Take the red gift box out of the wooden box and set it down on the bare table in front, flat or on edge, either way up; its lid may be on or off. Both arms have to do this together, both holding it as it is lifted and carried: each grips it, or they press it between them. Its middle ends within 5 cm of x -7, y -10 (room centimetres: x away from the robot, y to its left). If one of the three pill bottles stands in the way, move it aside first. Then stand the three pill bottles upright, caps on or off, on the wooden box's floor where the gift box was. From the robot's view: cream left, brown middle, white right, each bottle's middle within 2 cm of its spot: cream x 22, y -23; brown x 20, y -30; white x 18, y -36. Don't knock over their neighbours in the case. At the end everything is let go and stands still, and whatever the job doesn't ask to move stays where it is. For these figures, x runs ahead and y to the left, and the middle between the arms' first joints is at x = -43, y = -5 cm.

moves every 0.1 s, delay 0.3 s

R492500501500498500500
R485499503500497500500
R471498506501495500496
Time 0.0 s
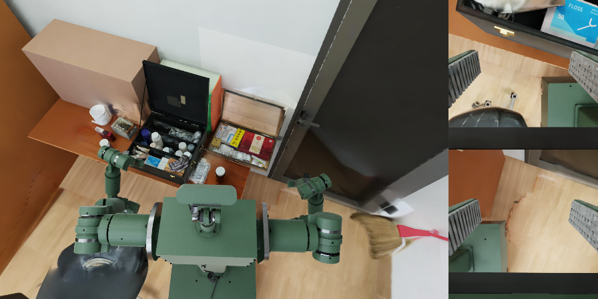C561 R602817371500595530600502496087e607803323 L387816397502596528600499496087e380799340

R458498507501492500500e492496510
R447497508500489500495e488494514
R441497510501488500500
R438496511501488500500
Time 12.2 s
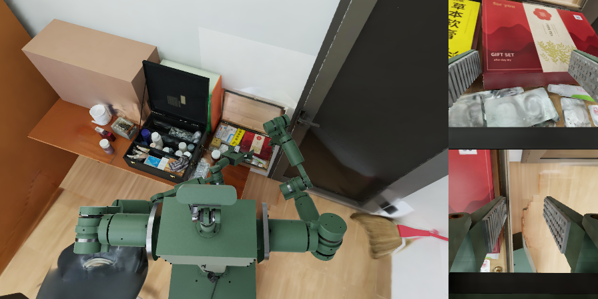C561 R584840434508599506594495465041e595774360 L541839439553555565584476452087e433788339

R496500501 L496501505
R496500502 L497500505
R497500501 L499500504
L500500502
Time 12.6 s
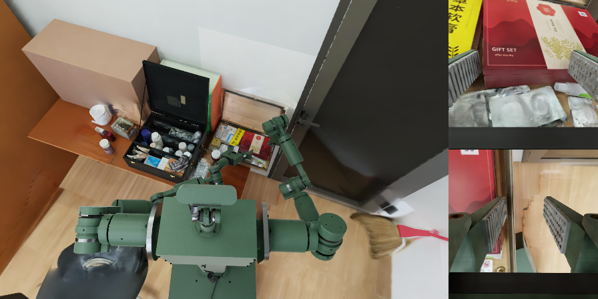C561 R583840435508599506594495465041e594774360 L540841440553555565584476452087e432788340

R501500500
hold
R501504500e496504498
R501508500e495505497
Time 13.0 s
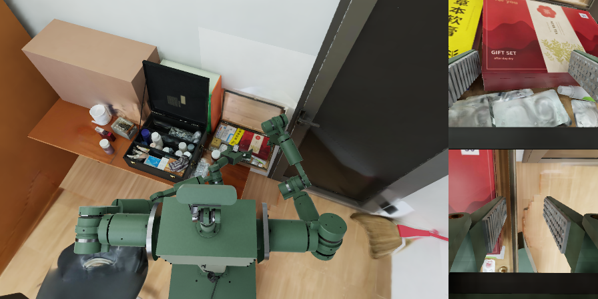C561 R582840435508599506594495465041e594773360 L540841441553555564584476452087e432787341

R499509499
R500508499
R500504500
hold
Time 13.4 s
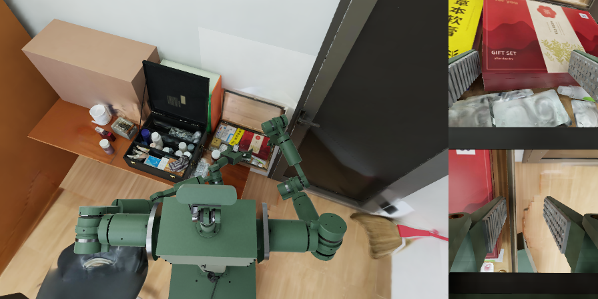C561 R583842435508599506594495465041e593774360 L540841441553555564584476452087e432787341

hold
hold
R498501500501500503500 L503500499
R497502501502500506500 L506500498
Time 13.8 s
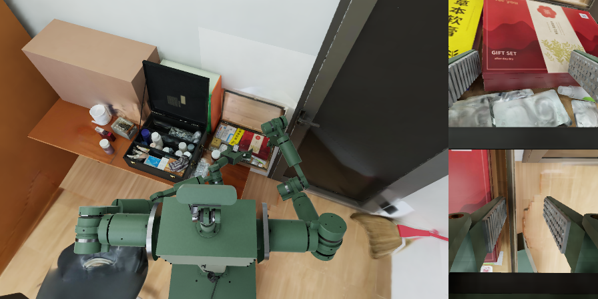C561 R583844435508599506594495465041e593775359 L540841441553555565584476452087e432787341

R498503501503500508500 L506500498
R497503500503500508500 L505499497
R497500499501500504500 L503498497
R497497499 L503496498
R497490499 L502489498
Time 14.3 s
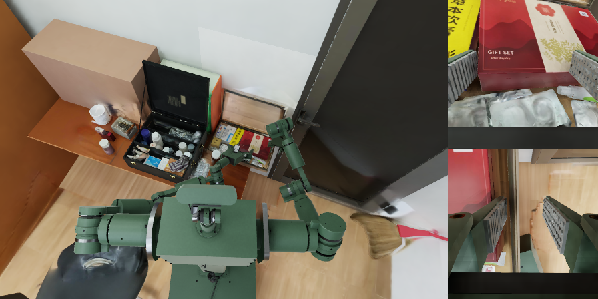C561 R582844435499600510594504465039e596778357 L541841441552556565585477452089e433787341

R497484499 L502483498
R497479500 L503478498
R497474500 L503473498
R497476501 L503475498
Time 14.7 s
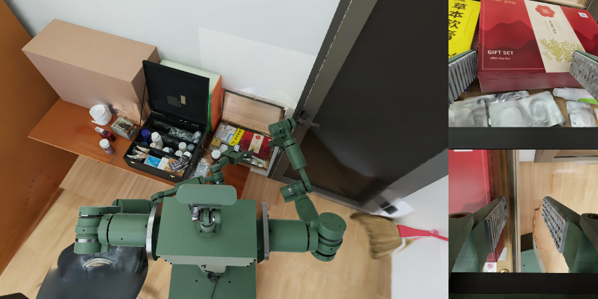C561 R582842435498599510594506465038e597779357 L540838440552556565585477452089e433787340

R497480501 L502479498
R497489500 L502488498
R497498500 L503496499
R498500500 L503498499
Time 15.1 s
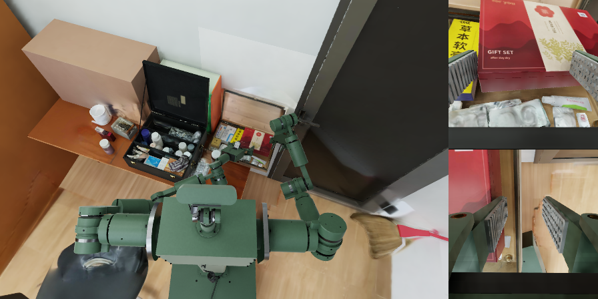C561 R582832434498599510594506465038e597776359 L540829440552556565585477452089e433787341

R498500500 L503498499
R498500500 L503498499
R498499500 L503498499
R497499500 L503498499
R497500501 L502498499
R498500501 L502498499
R498500500 L503498499
R497500500 L503498499
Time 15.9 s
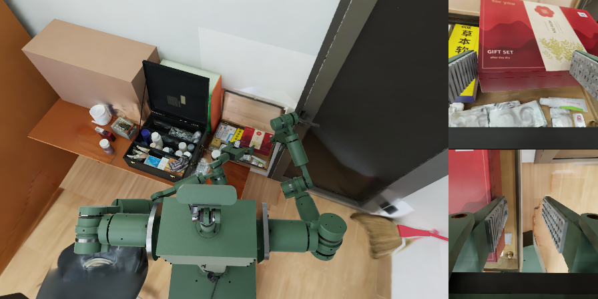C561 R582830434498599510594506465038e597775359 L540827440552556565585477452089e433787341

R498499500 L503498499
R498499500 L503498499
R496499495 L501497494
R495498490500501501500 L500496490500502500500
R493497480500503501500 L499496482500504500500
R491495472500504501500 L497494476500504499500
R489494466500504501500 L495493470499505499500
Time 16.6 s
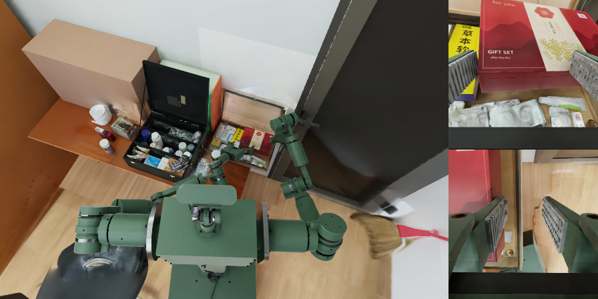C561 R581830433498599510593506465038e597776358 L540827439552556565585477452089e432788340

R488493461501505500500 L494492465499506499500
R487494459501505500500 L494492464500505499500e490519475
R487494458500505501500 L494493464500505499500e494518471
R484495459500505501500 L491495464499506499500
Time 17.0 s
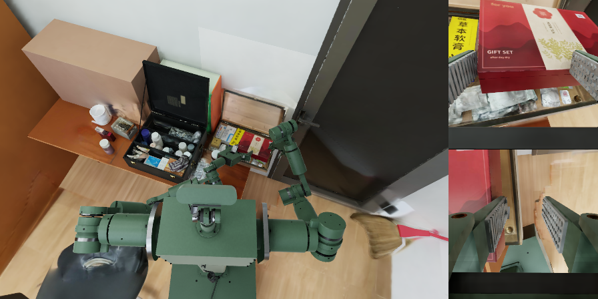C561 R578827419498599510591506458038e595784352 L537824428556556561581477446089e426794336

R480496460500505501500 L487496464500506499500
R474499462500504501500 L481499465500505499500e487517467
R469501462500504501500 L476502465499505500500e488517460
R465503462500504501500 L473504464499504499500
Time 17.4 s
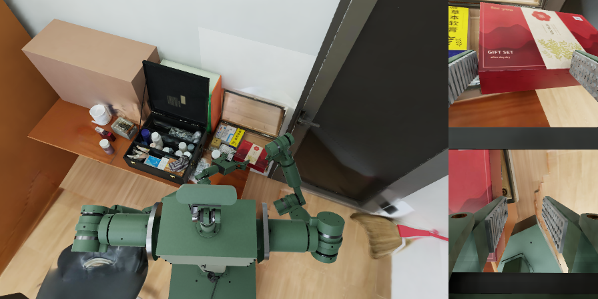C561 R572825401499599510587506451038e589792344 L532821413561556556576477440089e420802326

R463505463501503500500 L470505465499504499500
R463509466500502500500 L469510468499504500500e476511463
R463513470500502501500 L471513471500503499500e480508457
R480508484e489505483 L485509483e482504483
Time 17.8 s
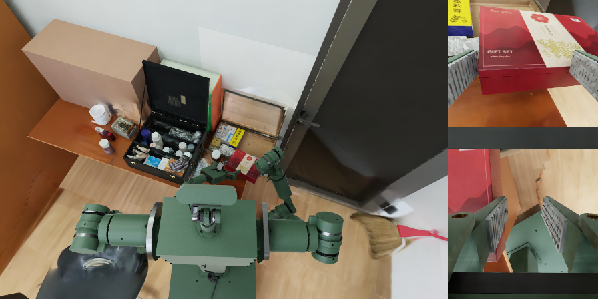C561 R559825384500599511583506445038e578797334 L519822399565556552572477435089e411809313

R494501496e497501496 L499502494e488501507
R498499500e499500501 L503498498e490500514
R485510493 L489509491
R471521485 L476520483
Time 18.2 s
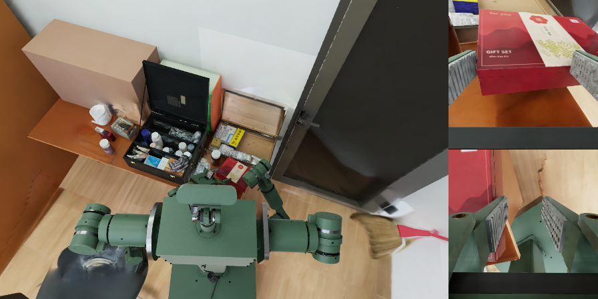C561 R548829375500599511582506443037e571800324 L509825390566556550570477433089e400812302

R473523485 L477525483
R478523488 L482525486e487499468
R485520491 L489520489e498499469
R492517493 L495517490
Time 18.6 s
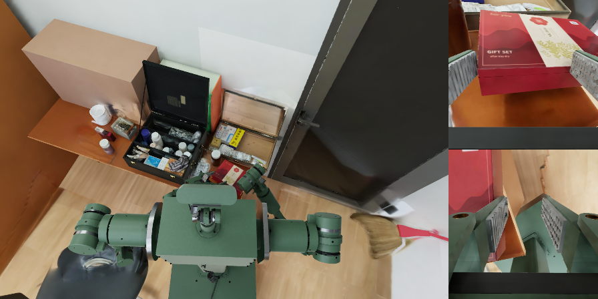C561 R541835371500599511582506442037e570801319 L502831387567555550570477433089e391812300

R495512496 L498513493
R497508498 L500509495
R498505499 L502505497e511499488
R498503500 L502503498e514499487
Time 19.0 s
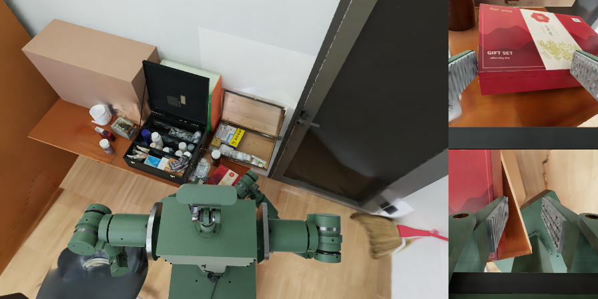C561 R535843368500599511582506443037e570804313 L497839384567555550570477432090e387812290

L502500497
L503499498
R501500499 L501499499
R502500498 L499499500
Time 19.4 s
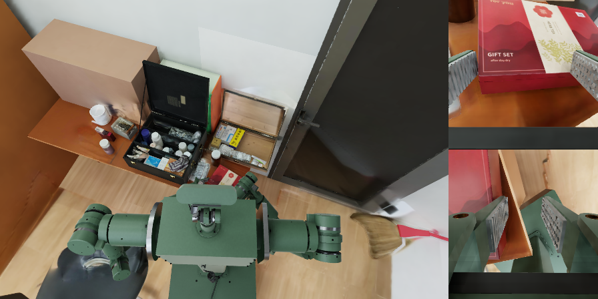C561 R535845367500599511582506443037e571804312 L496841383567556550570477432090e388812286

R504500497 L497500502
R506500496 L495499504e504500498
R504500498 L497499503e506500497
hold
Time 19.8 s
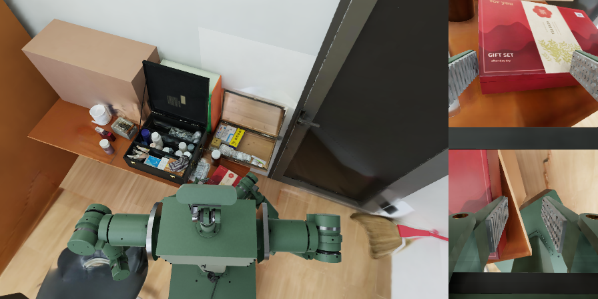C561 R535845367499599511582507443038e571804311 L496841383567555549570476432088e388812286

hold
hold
R502495501 L502494502
R503491502 L504489504
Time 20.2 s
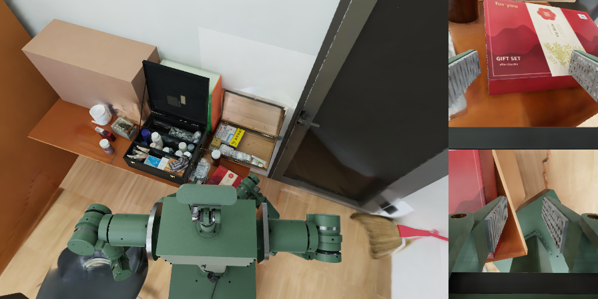C561 R536845366499599511582507443038e572805311 L495841384567555549570476432087e389812286

R502484509501499500507 L504480511499501501500
R502477516502497499507 L503473518
R499474528505492499517 L498465529500500501500e525500532
R496473538507489499513 L493462537499500503500e529497543
R493474546508487498521 L488462543499500504500
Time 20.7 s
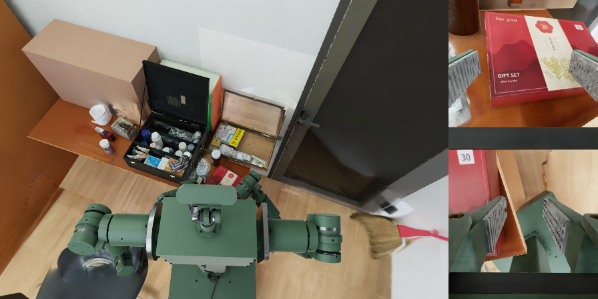C561 R538840368500599512583507444042e571803315 L496835387567557548569476432087e393812292

R489476551509485498514 L483463547499500505500
R483477547510483497514 L474468543497500508488
R478477543511482497507 L467473538496501510488
R469478536513479497505 L458480531494501514479
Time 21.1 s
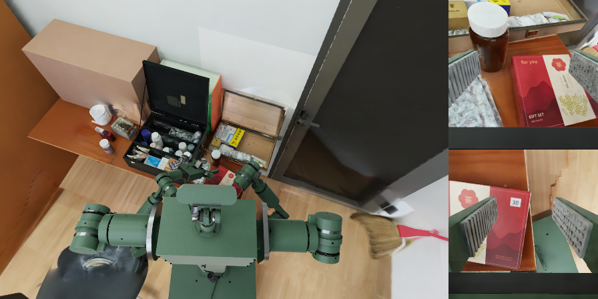C561 R535828386499597522592510462063e571797329 L492821403563562546570478432087e402810313

R462480530515477496500 L449486525493501517489
R457483524515476496500 L446489523493501517483
R454485520514476496500 L445492520492501518489
R459494517511482497500 L450499518494501515493
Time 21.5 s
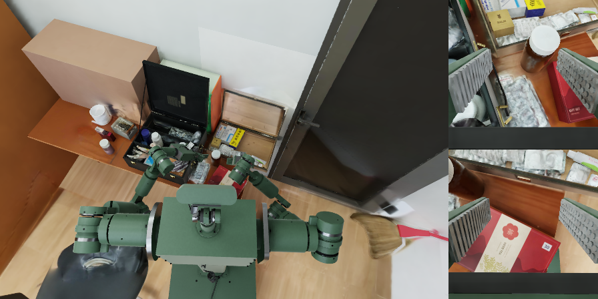C561 R523818404494592540599509494072e572791340 L475812418550578539573487433065e403799340

R463502516508487498500 L455505517496501511500
R472509512504493498500 L465510512497500506500
R479513509501497499500 L474513508499500502500
R485510506 L483511505
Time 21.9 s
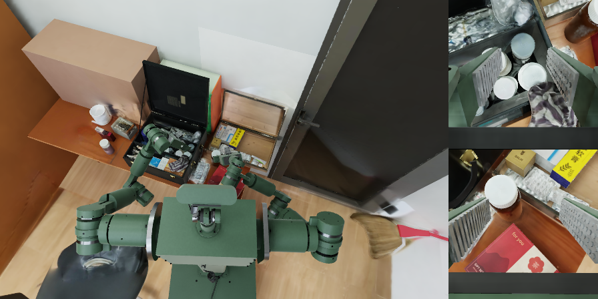C561 R504814414483583553596502527072e572788343 L452812426529591529574498432048e399787357

R492507503 L490508503
R496504501 L495504501
hold
hold
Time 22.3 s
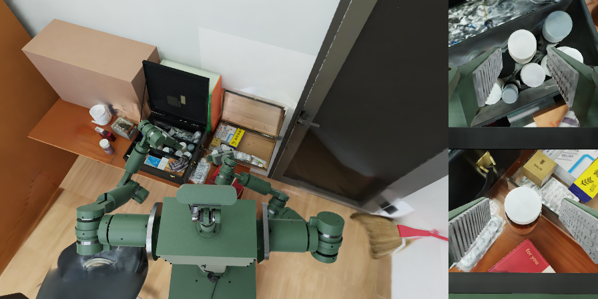C561 R496818418482582554595500532072e570786344 L442816430526593528573500432048e393786358

hold
R500503501
R500506503
R500511505
R499516506
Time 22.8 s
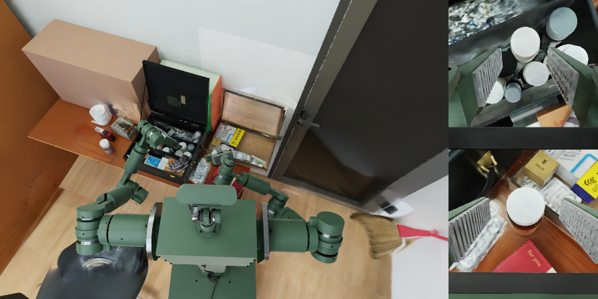C561 R495819418482582554595500532072e569786344 L441817430526593528574500432048e392786358

R499512505
R500507503
R500503501
hold
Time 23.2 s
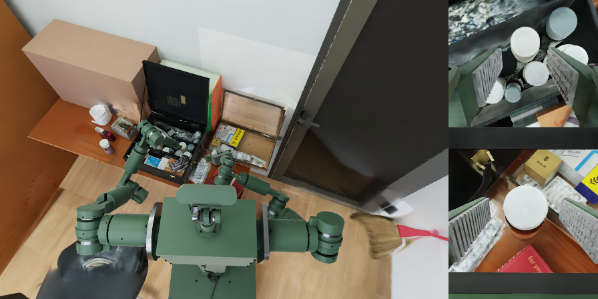C561 R494824420481582554595500532072e570787343 L441817430526593528573500432048e392786358

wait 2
R500501500500501500493
R500501500500501500493
R500500500500500500485
R500500500500500500485
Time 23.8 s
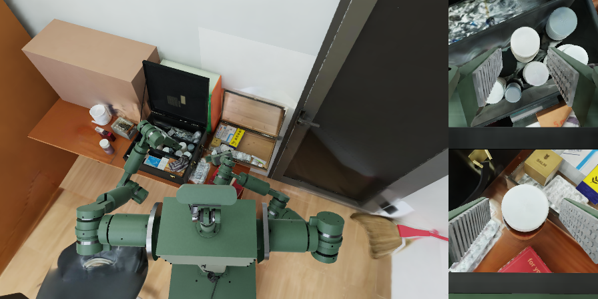C561 R495825420482582554595500532072e570787343 L441817430526593528573500432048e392786358

R500500500500500500485
R500500500500500500485
R500500500500500500485
R500500500500500500485
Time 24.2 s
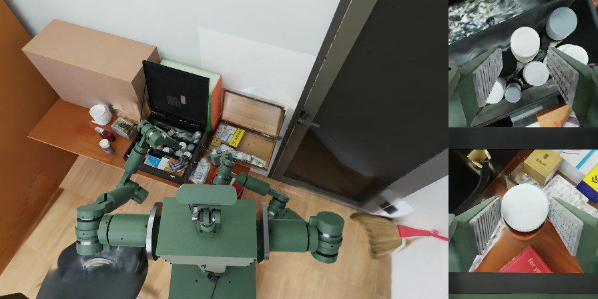C561 R494825420482582554595500531050e570787343 L441817430526593528573500432048e392786358

R500500500500500500493
R500500500500500500493
R500496500500500500493
R500491500
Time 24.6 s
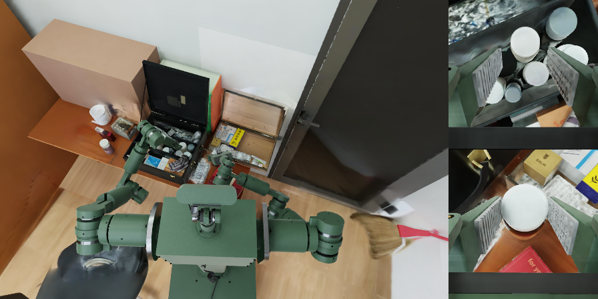C561 R494825421482582554595500531047e570787343 L441817430526593528573500432048e392786358

R502479501
R503470502
R506467504
R510466505
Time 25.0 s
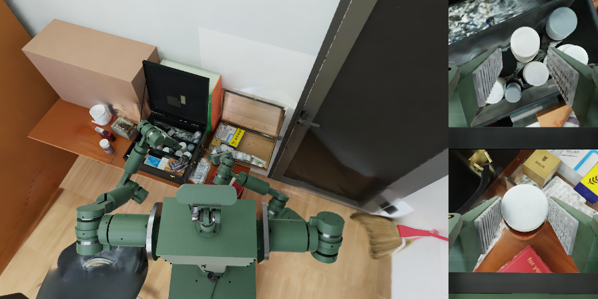C561 R495822420482582554595500531047e570786344 L441817430526593528573500432048e392786358

R510476505
R509486504
R506494502
R501498501
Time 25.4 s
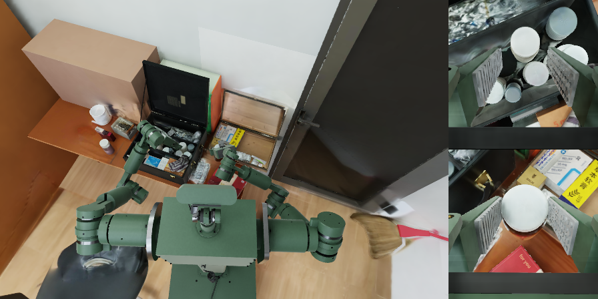C561 R499809422482582554595500531047e569781348 L441817430526593528573500432048e392786358

hold
hold
R507500503
R514500505
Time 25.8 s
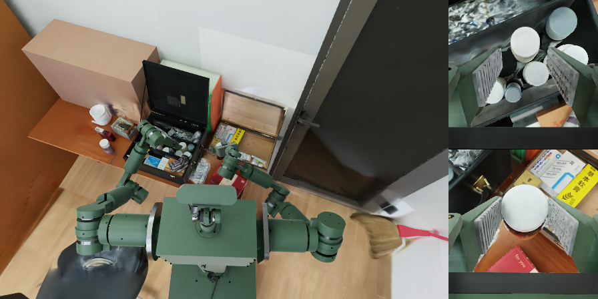C561 R500807422482582554595500531047e570781350 L441817430526593528573500432048e392786358

R527501509500499500490
R539501514
R549501518500499500490
R555502520
R558502520500499500490
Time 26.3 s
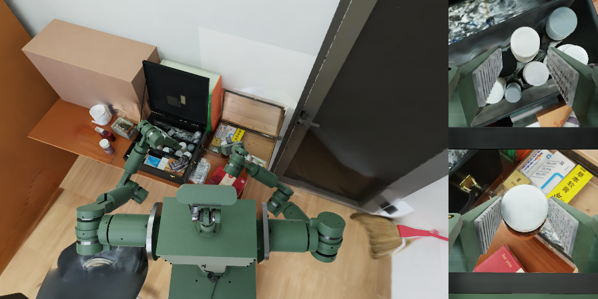C561 R510807425481582554595500532047e577782350 L441817430526593528573500432048e392786358

R558501520
R554503522501499500490
R549504524501498500490
R540508526500498500490e540489504
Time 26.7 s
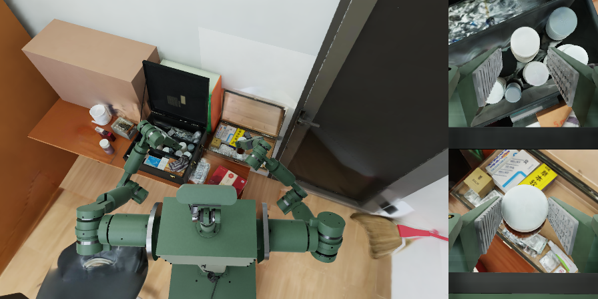C561 R534807433480582553594500535047e593785350 L441817430526593528573500432048e392786358

R531511528500498500490e537484507
R523516525
R512521520500499499490
R506523511e515495499
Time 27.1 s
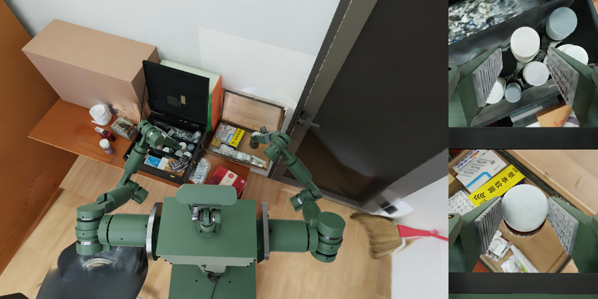C561 R552810444478582553592501538047e609784350 L441817430526593528573500432048e392786358

R503523504e518494498
R504518502
R502513500
R500507500
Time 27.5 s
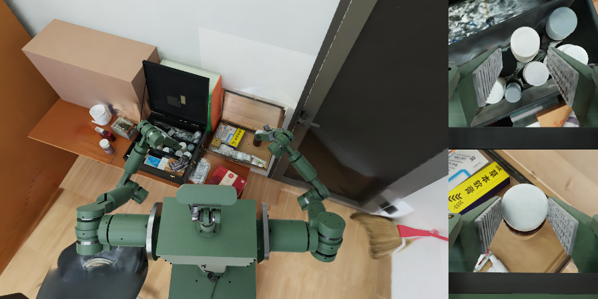C561 R557819451477582553592500539047e616781350 L441817430526593528573500432048e392786358

R500504500e513490503
Re513489503
R503500500
hold
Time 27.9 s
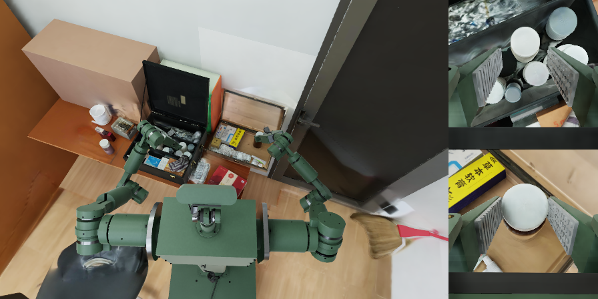C561 R557824451477582553592500539047e618781349 L441817430526593528573500432048e392786358

hold
hold
R501500500500499500516 L501503500
R501500500500499500516 L502505501
R500500500500500500513 L504510503
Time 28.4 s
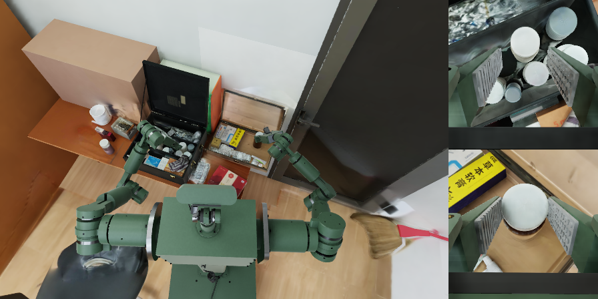C561 R557824451478582553592500539047e621779350 L441817430526593528573500432048e392786358

Re508491503 L505514504
R500495499e510488505 L505517505
R503489499 L505518505
R502483498 L505516504
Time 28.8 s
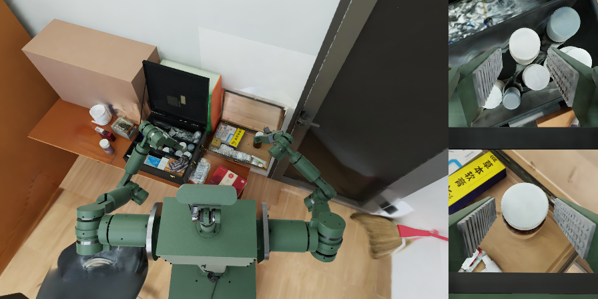C561 R557824451477582553592500540061e622778350 L443820431526592528574500432048e393787357

R501480497 L504514504
R501482498 L502510503
R501486499 L502506501
R500492499 L501502501
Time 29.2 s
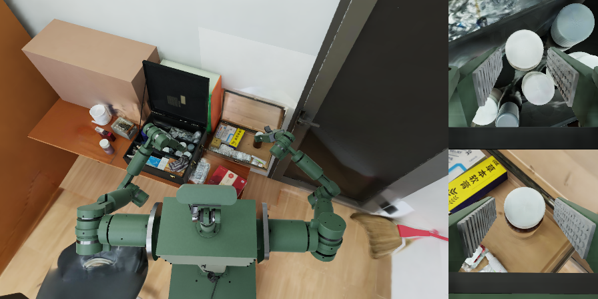C561 R558819450477582553592500540061e624775351 L445827434526592528574500432048e393789355

R500498500
hold
hold
L500500500500500501493
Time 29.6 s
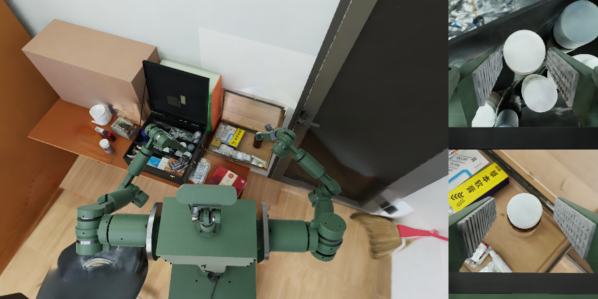C561 R558814449477582553592500540061e625773352 L445829434526593528573500432048e393789355

L500500500500500501493
L500500500500500500485
L500500500500500500485
L500500500500500500485
L500500500500499500493
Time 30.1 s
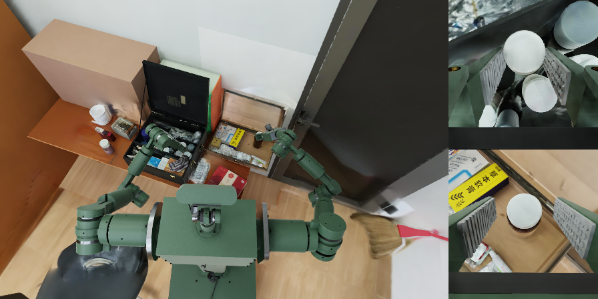C561 R558814449477582553592500540061e625773352 L445829434525593528573500432041e393789355

L500500500500499500493
R494499497501500501500 L500497499500500500493
R488499494502500502500 L500493499
R476499487504499502500 L501483501
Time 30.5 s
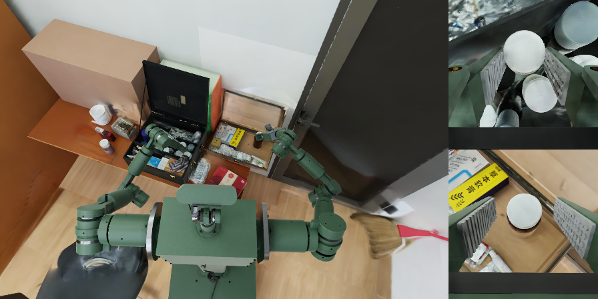C561 R558814449477582553592500540061e625773352 L445829434525593528574500432041e393789355

R467498481506498503500 L501474501
R458497477507498504500 L500462501
R453497474508498504500 L500454501
R451497472508498505505 L504452502
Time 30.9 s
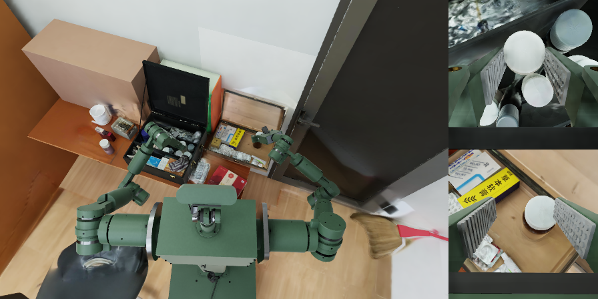C561 R551813445475578557591500541061e623777350 L445824434525593528574500432041e394786357

R451498472508498505505 L507452501500501499490
R450498472509497504506 L518462500500502499490
R450497472509498505500e473524481 L529472499501503500490
R451497472508498505500e471523480 L541484496500505500490
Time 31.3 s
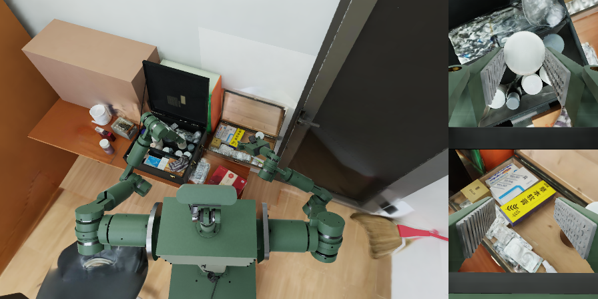C561 R530812435468568566590501543063e617785345 L446805434525593527573500432041e398777364

R450498471508498505500 L551494496500506500490
R456498475507498504500 L552503495500506500490
R463498478506498503500 L549509495500506500490
R474498485505499503500 L539514496500504500490
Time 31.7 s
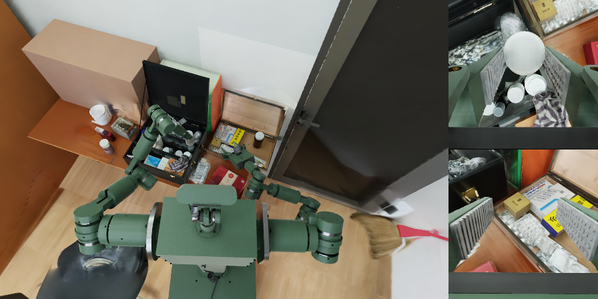C561 R508810424462556574589500545066e606794338 L461795432527593526569500428041e407768369

R484500490502499502500 L530517496500503500490
R490501500 L519515497
R492501508 L510512498
R489502519 L504506499
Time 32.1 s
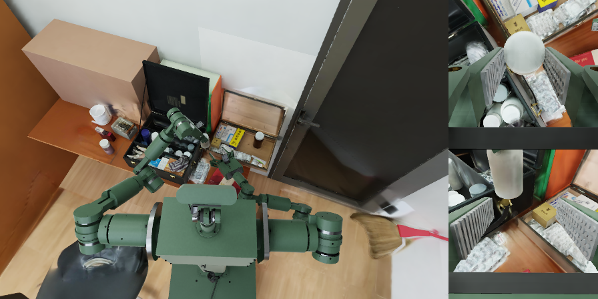C561 R494809416458547577588500548066e598798334 L480800430529593524563500423041e416766367

R485503527
R484503528
R484503528
R489501520
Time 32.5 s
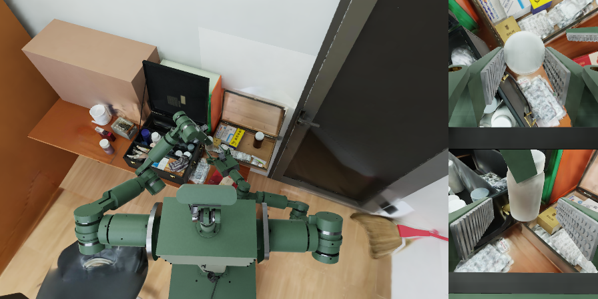C561 R489810422458547577588500548066e594797336 L484803430529593523562500422041e418767366

R493500513
R496500506
Le496499502
Le496499502
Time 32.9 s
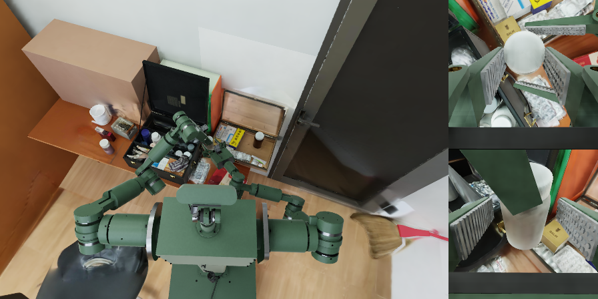C561 R484811432458547577588500548066e589793341 L484803430529593523563500422041e418767366

hold
hold
hold
R500500500500500500493
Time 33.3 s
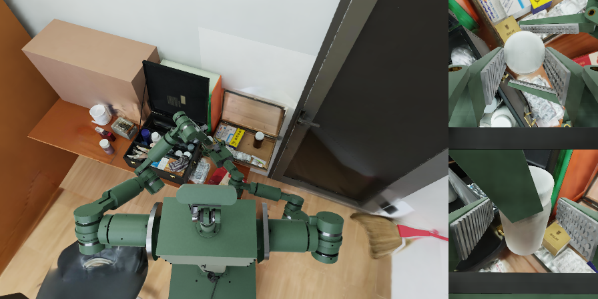C561 R483811433458547577588500548066e588792341 L484803429529593523563500422041e417767367

R500500500500500500493
R500500500500500500485
R500500500500500500485
R500500500500500500485
R500500500500500500485
